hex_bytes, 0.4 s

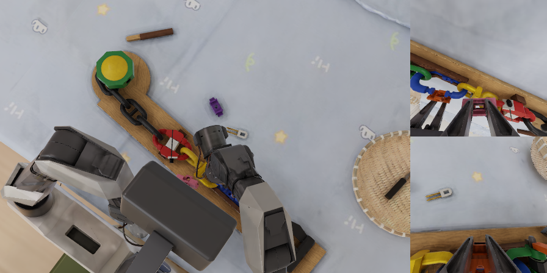R 89 1117 108, 31 95 3, 73 -22 -64, 20. L -54 1101 77, 44 78 45, -89 29 36, 19. Camera 1190, 0 98 18, 100 0 0

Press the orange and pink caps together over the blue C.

800800800800800800FFF8864888E39E2611B48FFF
